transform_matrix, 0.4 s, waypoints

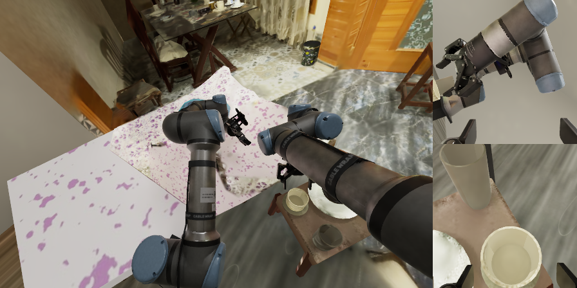R 414 -40 106, -55 -18 -82, -31 95 0, 87. L 546 210 193, -57 -74 35, 1 42 91, 87. Camera 70 2 785, 51 41 -75, 41 -89 -20
right matrix: -0.775 -0.309 -0.551 0.414 -0.251 0.951 -0.181 -0.040 0.579 -0.002 -0.815 0.106; gripper: 0.087
left matrix: 0.819 0.007 -0.574 0.546 -0.523 0.421 -0.741 0.210 0.236 0.907 0.348 0.193; gripper: 0.087

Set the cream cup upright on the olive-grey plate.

right matrix: -0.777 -0.309 -0.549 0.417 -0.253 0.951 -0.177 -0.038 0.576 0.001 -0.817 0.159; gripper: 0.088
left matrix: 0.819 0.006 -0.573 0.546 -0.522 0.422 -0.741 0.210 0.237 0.906 0.349 0.192; gripper: 0.088
